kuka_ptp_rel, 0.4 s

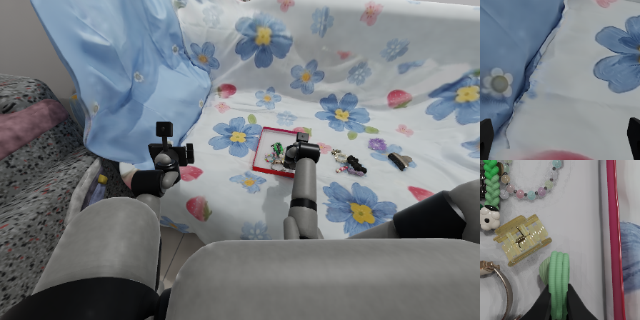R joints 11 -23 3 -110 -24 66 1, 578 -178 49, 58 -15 -80, -25 -97 0, 8. L joints 23 19 14 -141 17 46 -2, 540 272 181, 93 1 -37, 1 -100 0, 89. Torso joints 302. Base. Camera 60 62 617, 69 -1 -72, -1 -100 1

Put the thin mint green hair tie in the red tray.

R: PTP_REL {A1 0.00, A2 -0.06, A3 0.22, A4 1.07, A5 0.00, A6 -0.24, A7 0.16}
R: GRIP(21.0)
